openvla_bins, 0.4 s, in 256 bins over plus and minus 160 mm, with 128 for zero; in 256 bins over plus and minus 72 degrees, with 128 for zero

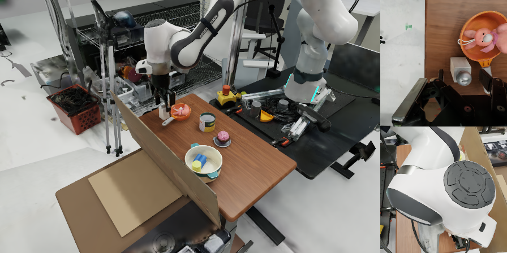R -116 -86 1009, 0 76 65, 69 47 -55, 67. Camera 655, 0 -75 -66

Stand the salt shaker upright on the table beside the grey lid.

127 128 128 128 128 128 62
